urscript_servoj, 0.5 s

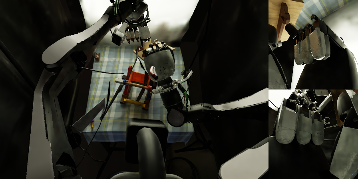R joints -30 -70 30 -151 -82 27, 425 -46 259, 70 45 -56, -47 -31 -83, 7, tips 45 88 64, 45 55 69, 24 75 6, 38 73 -9, 50 73 -26. L joints -10 -103 111 23 75 4, 521 -7 213, -18 -73 -66, 77 31 -55, 17, tips 39 -94 71, 39 -50 72, 23 -73 11, 38 -73 -4, 48 -73 -18. Camera -12 25 755, 50 1 -86, 3 -100 1
servoj([-0.5150, -1.2186, 0.5192, -2.6356, -1.4278, 0.4763]) # right
rq_move(237) # right
set_thumb([0.045, 0.088, 0.064]) # right
set_index([0.045, 0.055, 0.069]) # right
set_middle([0.024, 0.075, 0.006]) # right
set_ring([0.038, 0.073, -0.009]) # right
set_little([0.050, 0.073, -0.026]) # right
servoj([-0.1756, -1.8011, 1.9382, 0.4015, 1.3124, 0.0619]) # left
rq_move(209) # left
set_thumb([0.039, -0.094, 0.071]) # left
set_index([0.039, -0.050, 0.072]) # left
set_middle([0.023, -0.073, 0.011]) # left
set_ring([0.038, -0.073, -0.004]) # left
set_little([0.048, -0.073, -0.018]) # left

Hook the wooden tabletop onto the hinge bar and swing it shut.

servoj([-0.5093, -1.2182, 0.5175, -2.6416, -1.4332, 0.4725]) # right
rq_move(255) # right
servoj([-0.2336, -1.7843, 1.9847, 0.3960, 1.3402, 0.1473]) # left
rq_move(191) # left
set_thumb([0.039, -0.093, 0.071]) # left
